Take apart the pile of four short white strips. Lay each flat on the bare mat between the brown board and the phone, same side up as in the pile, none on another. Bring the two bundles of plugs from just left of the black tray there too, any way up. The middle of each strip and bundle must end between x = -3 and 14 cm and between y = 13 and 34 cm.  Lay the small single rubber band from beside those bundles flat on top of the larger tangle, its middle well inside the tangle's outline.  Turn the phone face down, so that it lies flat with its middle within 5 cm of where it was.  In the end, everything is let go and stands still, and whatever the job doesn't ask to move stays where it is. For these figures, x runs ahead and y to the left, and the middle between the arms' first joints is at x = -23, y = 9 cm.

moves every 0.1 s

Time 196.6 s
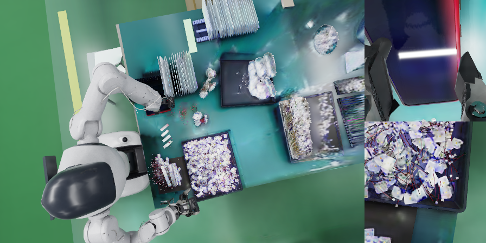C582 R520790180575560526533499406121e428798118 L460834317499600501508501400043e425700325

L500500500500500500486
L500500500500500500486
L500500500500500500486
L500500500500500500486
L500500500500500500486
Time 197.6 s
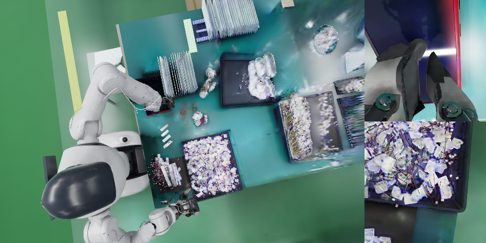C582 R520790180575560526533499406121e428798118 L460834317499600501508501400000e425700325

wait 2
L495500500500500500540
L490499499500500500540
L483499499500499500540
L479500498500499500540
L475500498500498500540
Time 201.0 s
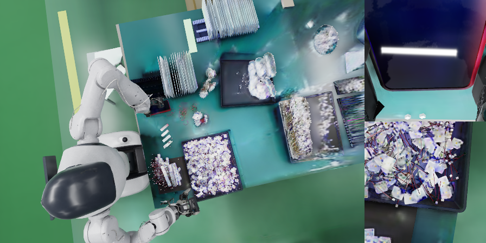C582 R520790180575560526533499406121e428798118 L443842315500600501523501403073e419705333

L500500500500500500493
L500500500500500500493
L498500500500501500493
L496499499
L493499499500503501490
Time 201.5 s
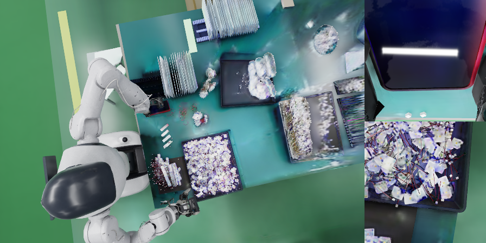C582 R520790180575560526533499406121e428798118 L441842315500600501522501402073e419705333

L493499499500505501490
L496499499500504500490
L496500499500504500490
L496500499500505500490
L495499499500505500490
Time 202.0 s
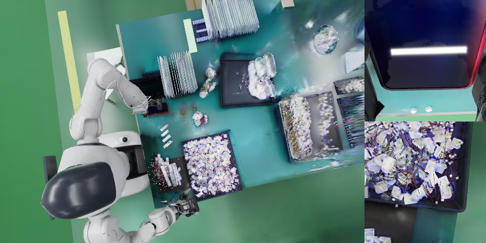C582 R520790180575560526533499406121e428798118 L439842314499600501513501401072e419704332

L495500499500504500490
L498500499500502500519
L499500500500501500519
L500500500500500500514
hold
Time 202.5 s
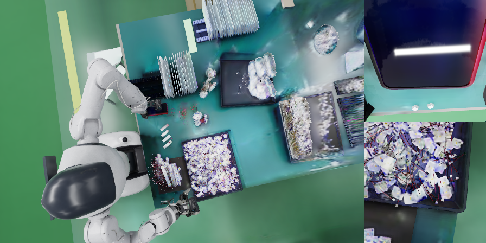C582 R520790180575560526533499406121e428798118 L438842314499600501511501401089e419703331

hold
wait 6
L508497501
L516495502
L526496503
L531498503
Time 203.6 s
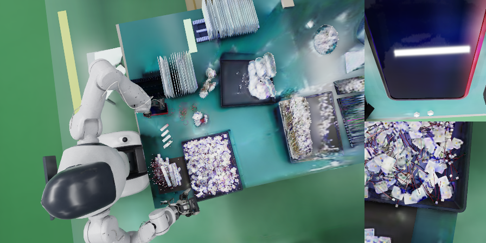C582 R520790180575560526533499406121e428798118 L445840315499600501511501401089e421703330

L530501503
L527502503
L515502502
L510504501e503507503
L508506500e504510503
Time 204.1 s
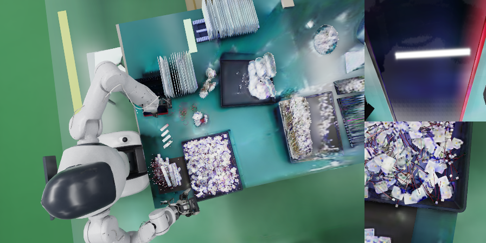C582 R520790180575560526533499406121e428798118 L455841316500600501511501401089e425706329

L506504500500499500493
L501502500500500501493
L499501500500500501486
L499501499500500500486
L498501499500500500486
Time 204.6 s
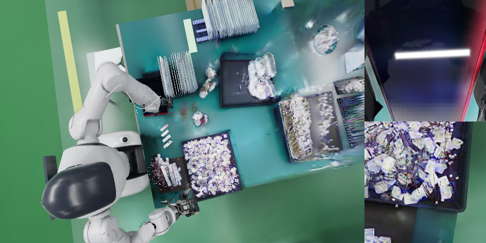C582 R520790180575560526533499406121e428798118 L457842316500600502512502401075e426707329

L498501499500500500486
L498501499500500500493
L498501499499500500493
L498495499499500501493
L498489499
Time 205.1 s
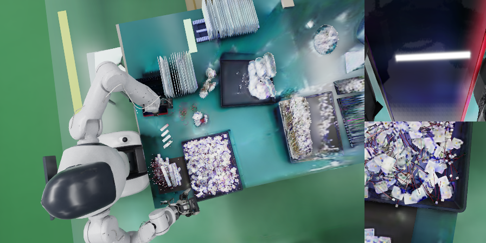C582 R520790180575560526533499406121e428798118 L457841316499600501511501401075e425707329

L500482500
L500478500
L500486500
L501495501
hold
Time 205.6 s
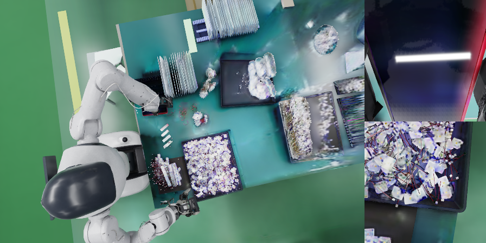C582 R520790180575560526533499406121e428798118 L457835316499600501511501401075e422701328

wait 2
R496502510503499500494 L503490498
R491504520506498500494 L507479495
R486508529510497501487e491504501 L514473490499497497490
R485509533513497501490e488505501 L519471486497494495490
R487509525509497501494 L516476487496495496490
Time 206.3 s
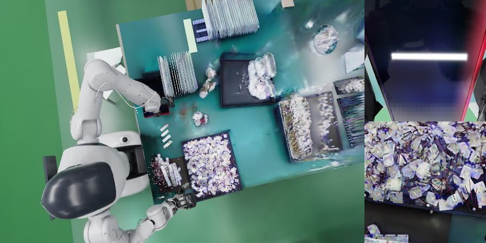C582 R516791191575555537536513408107e424800120 L461824312502600498517498402075e417697328

R486509526510496502491 L519479486495493495490e485499508
R486508529513496502491 L523480482494489494490e485503511
R487508525512497502494 L522483482494491494490
R486508526513496502491 L524486482494491493490
R485508531516496501492 L527487480493487492490
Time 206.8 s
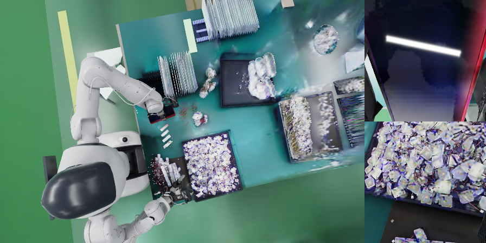C582 R510794204572545553542533416094e415806126 L472816303513599489534485407075e412698331

R489508521511498502495 L520490485494491494490
R488510522511497503492 L519492485494492495490
R487507529516495501492 L525491481493488493490
R489509521511497502495 L518493485495492494490
R489510520511498502492 L516494485494492495490e499512508
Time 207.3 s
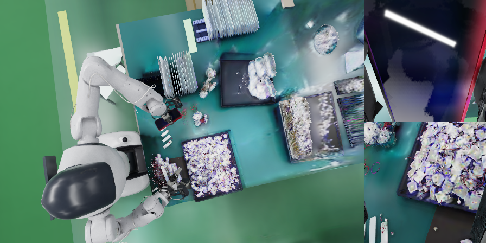C582 R505796216568532566546551427083e404810133 L482812295525595482548472417075e412701334

R487506527515496501492 L522492480492488494490
R488509520510497503495 L517493484495492495490
R490508520510497502491 L517493485495492495490
R488506527515496501492 L523492481493489494490
R489509521511497503495 L518493483495493495490
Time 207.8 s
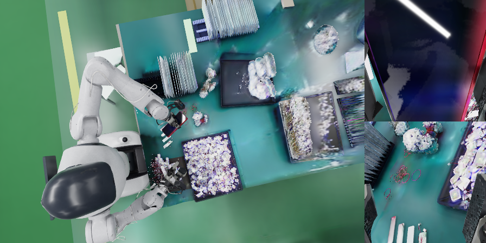C582 R500799227564517575550566444070e396811140 L492808287538590478559458431075e413705336

R489509520510497502491 L518493484495493495490e507510502
R488506526513497501492 L524491480493490494490e510511501
R488509525511497502495 L522491481494491495490
R487508526511497502489 L520492482496493496490
R488507526511497502490 L519493483496494496490
